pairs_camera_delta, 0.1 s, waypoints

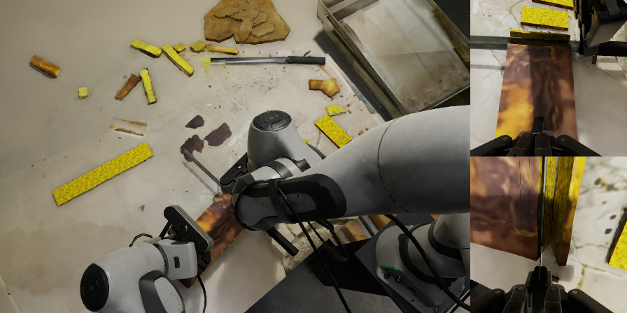R 73 169 883, 2 67 75, 61 -60 52, 17. L -75 204 863, 42 0 91, 71 62 -33, 1. Camera 943, 0 -31 -95

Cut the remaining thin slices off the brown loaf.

R: position x=-3 y=-3 z=+6 rotation rx=-8.8 ry=-8.4 rz=+2.2 grip=-17 | L: position x=+0 y=-1 z=+0 rotation rx=-0.1 ry=-0.3 rz=-0.1 grip=-1
